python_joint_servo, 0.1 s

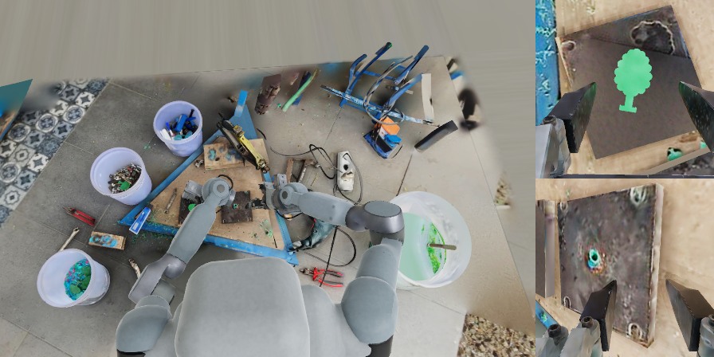R joints -14 64 -66 63 117 -23 8, 474 15 26, 16 55 -82, 8 -84 -54, 42. L joints 40 -75 7 -72 -89 -11 -87, 488 233 72, 16 41 -90, 93 -36 0, 66. Camera 25 -37 1443, 37 -2 -93, -9 -100 -2
right.servo_j([-0.238, 1.119, -1.145, 1.107, 2.044, -0.407, 0.146])
right.gripper.move(0.042)
left.servo_j([0.691, -1.317, 0.126, -1.262, -1.550, -0.183, -1.525])
left.gripper.move(0.066)

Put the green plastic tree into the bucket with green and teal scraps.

right.gripper.move(0.040)
left.servo_j([0.696, -1.307, 0.134, -1.259, -1.558, -0.163, -1.497])
left.gripper.move(0.065)
